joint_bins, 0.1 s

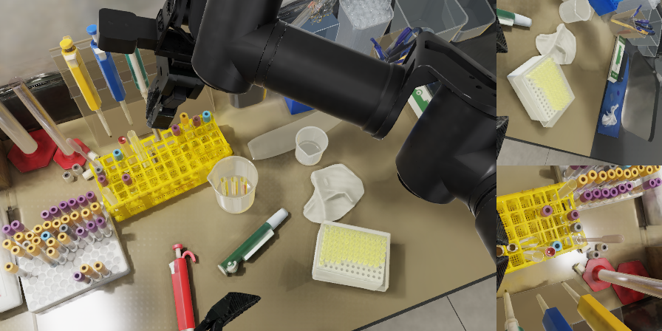R joints -72 -15 66 -69 -12 55 61, 584 13 173, 9 45 -89, 98 -20 0, 11. L joints -41 61 -77 -157 65 39 31, 211 -58 200, 33 -76 -56, -92 -40 0, 60. Camera 150 2 832, 40 -15 -90, -35 -94 0

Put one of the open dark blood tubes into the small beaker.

128 128 128 129 128 127 128 12 128 128 128 128 128 128 128 161
